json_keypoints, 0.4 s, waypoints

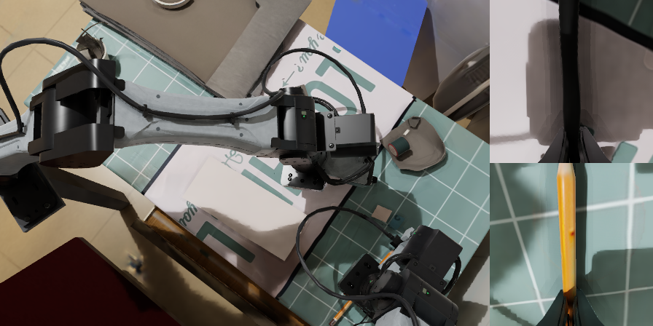R 364 -199 13, -1 0 -100, 20 -98 0, 7. L 415 6 21, 14 -21 -97, -73 -69 4, 10. Camera 253 -23 822, 9 13 -99, 81 -59 0
{"right": {"points": [365.5, -199.5, 133.1, 361.1, -186.3, 13.2, 366.5, -212.3, 13.0]}, "left": {"points": [397.9, 31.1, 137.3, 404.2, -3.7, 21.7, 425.8, 16.7, 20.5]}}

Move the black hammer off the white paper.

{"right": {"points": [365.5, -199.5, 133.1, 361.8, -189.5, 13.1, 365.8, -209.1, 13.0]}, "left": {"points": [398.5, 32.3, 129.6, 411.1, 4.7, 13.1, 425.5, 18.5, 13.1]}}
